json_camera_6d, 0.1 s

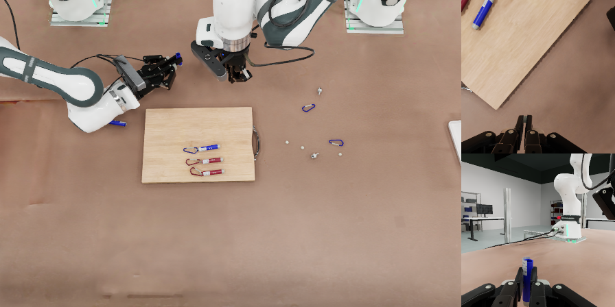R -164 -289 1089, 78 -59 20, 63 74 -24, 13. L 7 -219 1027, -2 34 94, -63 -74 25, 7. Camera 1030, 0 -32 -95
{"right": {"position": [-0.164, -0.289, 1.089], "rotation": [0.007, -0.312, -0.950, 0.626, 0.743, -0.239], "gripper": 0.013}, "left": {"position": [0.007, -0.219, 1.027], "rotation": [-0.778, 0.585, -0.230, -0.628, -0.736, 0.253], "gripper": 0.007}}

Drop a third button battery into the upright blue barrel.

{"right": {"position": [-0.164, -0.289, 1.089], "rotation": [0.006, -0.312, -0.950, 0.626, 0.742, -0.239], "gripper": 0.000}, "left": {"position": [-0.029, -0.247, 1.017], "rotation": [-0.777, 0.596, -0.201, -0.629, -0.738, 0.244], "gripper": 0.000}}
